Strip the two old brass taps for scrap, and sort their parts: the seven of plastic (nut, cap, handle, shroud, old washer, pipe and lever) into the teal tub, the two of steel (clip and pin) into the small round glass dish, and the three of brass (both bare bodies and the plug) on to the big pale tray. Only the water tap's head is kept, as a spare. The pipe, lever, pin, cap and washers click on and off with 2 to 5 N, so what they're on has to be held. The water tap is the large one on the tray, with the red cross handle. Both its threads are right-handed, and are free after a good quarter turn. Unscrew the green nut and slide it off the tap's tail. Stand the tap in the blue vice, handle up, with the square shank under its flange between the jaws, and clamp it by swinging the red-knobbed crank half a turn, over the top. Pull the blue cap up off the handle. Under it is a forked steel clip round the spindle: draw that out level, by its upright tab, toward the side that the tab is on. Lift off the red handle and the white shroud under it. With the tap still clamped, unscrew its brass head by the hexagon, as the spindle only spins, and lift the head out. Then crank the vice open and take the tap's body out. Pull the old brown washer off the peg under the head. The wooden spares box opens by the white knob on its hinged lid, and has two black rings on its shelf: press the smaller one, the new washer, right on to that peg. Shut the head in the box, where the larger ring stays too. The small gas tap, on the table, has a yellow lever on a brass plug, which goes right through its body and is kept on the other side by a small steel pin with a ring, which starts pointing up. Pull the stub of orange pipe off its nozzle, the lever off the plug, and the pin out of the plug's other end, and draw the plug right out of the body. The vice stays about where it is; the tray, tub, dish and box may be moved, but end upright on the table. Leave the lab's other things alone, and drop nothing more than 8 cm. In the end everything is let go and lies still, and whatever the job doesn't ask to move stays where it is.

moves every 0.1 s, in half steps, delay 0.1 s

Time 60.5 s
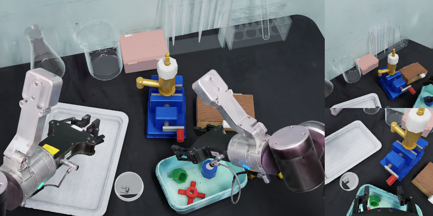C558 R511679351443567547569509572055e609648271 L469659344540550576589499454012e393598238

R495436602511484496500
R493434602511484496500
R493436600511484496500
R494444584508488497500
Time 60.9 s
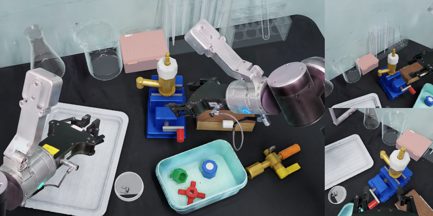C558 R509668370439566543559503580055e607636287 L469659344540550576589499454012e393598238

R494456568507490497500
R495476536504494499500
R498488514
hold
